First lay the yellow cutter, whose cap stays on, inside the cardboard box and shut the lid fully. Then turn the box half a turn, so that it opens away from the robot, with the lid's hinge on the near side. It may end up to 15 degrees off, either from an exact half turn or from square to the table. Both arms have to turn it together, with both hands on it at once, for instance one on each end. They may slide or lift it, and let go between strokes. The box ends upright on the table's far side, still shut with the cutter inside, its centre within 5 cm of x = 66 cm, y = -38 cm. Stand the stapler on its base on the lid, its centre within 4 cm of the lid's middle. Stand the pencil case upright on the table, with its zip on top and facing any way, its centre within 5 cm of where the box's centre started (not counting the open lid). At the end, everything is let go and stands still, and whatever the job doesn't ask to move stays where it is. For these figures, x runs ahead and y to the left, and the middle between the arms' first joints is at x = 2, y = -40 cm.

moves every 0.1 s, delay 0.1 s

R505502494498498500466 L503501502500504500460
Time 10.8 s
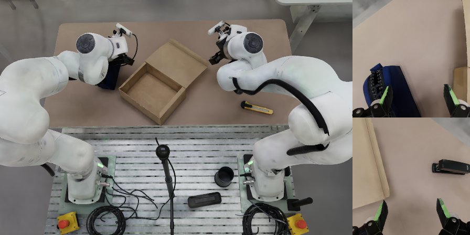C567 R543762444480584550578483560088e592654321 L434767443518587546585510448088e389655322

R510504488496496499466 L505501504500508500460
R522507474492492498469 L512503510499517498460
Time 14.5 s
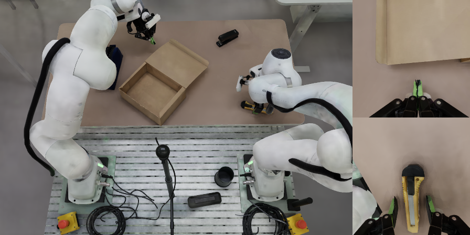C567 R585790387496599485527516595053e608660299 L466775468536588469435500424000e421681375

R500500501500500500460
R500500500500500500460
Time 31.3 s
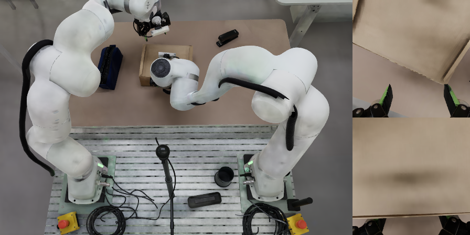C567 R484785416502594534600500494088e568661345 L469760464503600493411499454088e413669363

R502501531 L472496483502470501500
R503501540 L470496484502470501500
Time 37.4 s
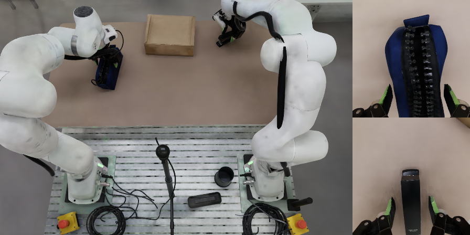C567 R559786485483598488446500584061e589677382 L412780439501600499599499484087e390656337

R500499501500500500460 L500500500500500500460
R500500500500500500460 L500500499500500501460
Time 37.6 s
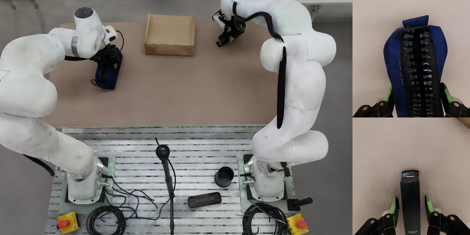C567 R559786485483598489446500584045e589677382 L412780439501600500599499484073e390656337

R500492500500500500460 L499497499499500501460
R500485500500500500470 L500492499500500501460
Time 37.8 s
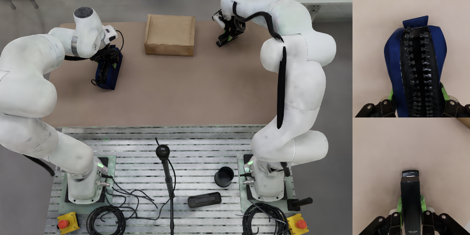C567 R559786485483598488446500584030e589677382 L412780439501600500599499484069e390656337

R500466500500500500471 L499480500500500500460
R500454500500500500471 L500470500
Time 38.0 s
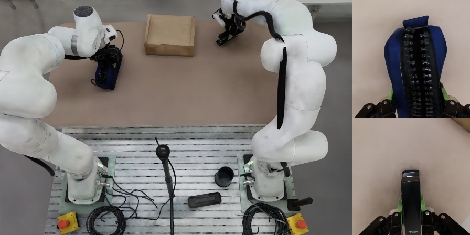C567 R558782485483598489446500584029e589676381 L412778439500600500599500484069e390656336

R500461499500500500471 L499474499
R500476499 L499483499
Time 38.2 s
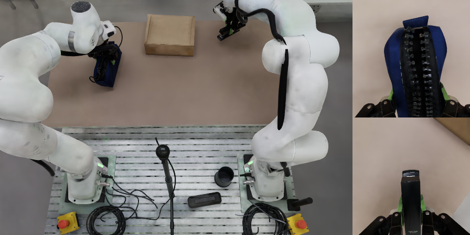C567 R559772485483598489446500584029e589674379 L412771439501600500599499484069e389656333

R500495500 L499495500
R500498501 L500498500
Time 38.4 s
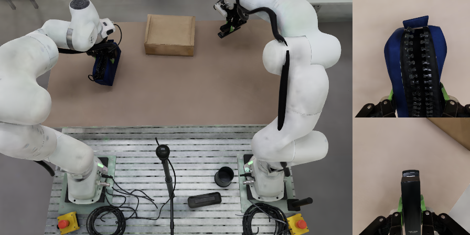C567 R559769485483598489446500584029e589673377 L412769439501600500599499484069e388656332

L500499500
hold
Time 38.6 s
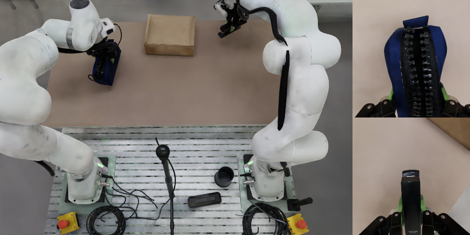C567 R559769485483598489446500584029e589673378 L412769439501600500599499484069e388656332

hold
hold
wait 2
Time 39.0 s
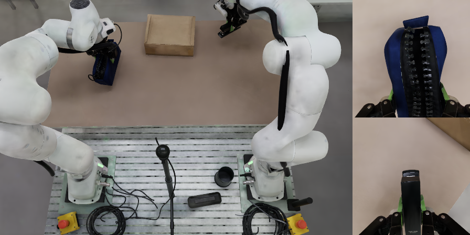C567 R559769485483598489446500584029e589673378 L412769439500600500599500484069e388656332

hold
R495494500 L505499496
R491489499500502500490 L511499493
R477478499500504500490 L526500484
